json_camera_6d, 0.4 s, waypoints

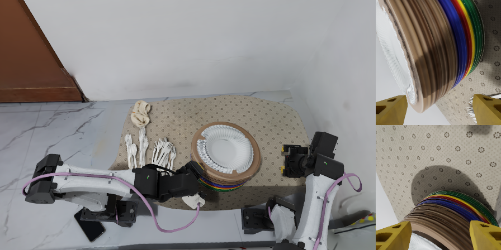R 351 124 838, -9 2 100, -4 100 -3, 54. L 16 175 805, 50 -7 86, -59 70 40, 60. Camera 965, 2 -51 -86
{"right": {"position": [0.351, 0.124, 0.838], "rotation": [0.995, 0.046, 0.093, -0.044, 0.999, -0.025], "gripper": 0.054}, "left": {"position": [0.016, 0.175, 0.805], "rotation": [0.634, 0.710, -0.307, -0.591, 0.701, 0.399], "gripper": 0.060}}

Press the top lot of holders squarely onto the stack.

{"right": {"position": [0.351, 0.124, 0.838], "rotation": [0.995, 0.046, 0.092, -0.044, 0.999, -0.025], "gripper": 0.055}, "left": {"position": [0.013, 0.172, 0.778], "rotation": [0.654, 0.665, -0.360, -0.497, 0.737, 0.458], "gripper": 0.061}}
